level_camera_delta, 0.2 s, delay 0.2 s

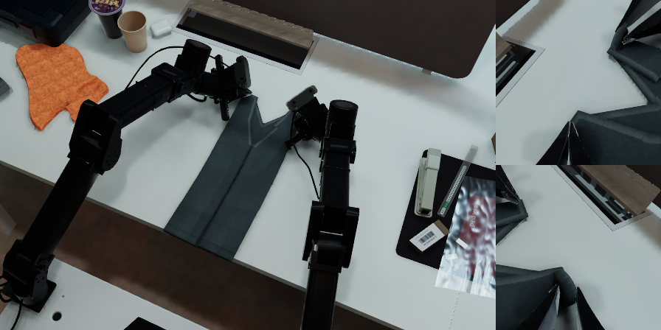R 140 1232 860, -37 50 78, 82 -21 53, 16. L 3 1227 921, 80 56 22, 12 22 -97, 0. Camera 1253, 0 87 50, 100 -1 0

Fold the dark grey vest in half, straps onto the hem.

R499502499499500500484 L499505500499500501500
